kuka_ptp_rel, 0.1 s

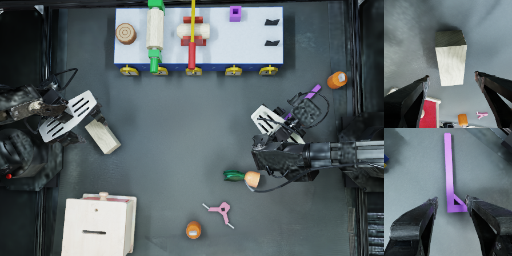R joints 1 10 33 -26 79 150, 85 -238 54, 45 -46 -77, -71 -71 0, 36. L joints 33 -22 55 -19 54 -84, 54 266 72, -19 -18 -96, 60 -80 3, 61. Camera -5 -37 868, 8 6 -99, 0 -100 -6

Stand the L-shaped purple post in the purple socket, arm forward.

R: GRIP(35.6)
L: PTP_REL {A1 0.00, A2 -0.24, A3 0.20, A4 -0.04, A5 -0.44, A6 0.22}
L: GRIP(61.4)
